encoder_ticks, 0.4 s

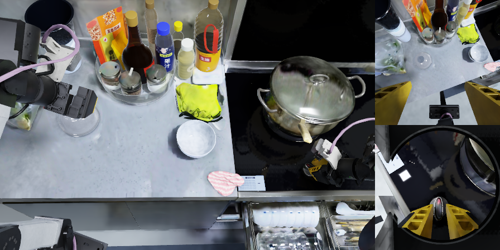R joints -12 129 95 -53 -36 -86, 442 -300 36, 16 57 -81, 97 -25 1, 23. L joints 12 77 99 -83 7 11, 277 350 320, 49 -2 -87, -1 -100 1, 94. Camera 4 10 881, 46 11 -88, 32 -95 5
1915,3514,3123,1445,1637,1068,23,2190,2924,3170,1103,2127,2175,94

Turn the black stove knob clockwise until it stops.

1917,3517,3113,1455,1645,1078,3,2190,2924,3170,1103,2127,2175,94
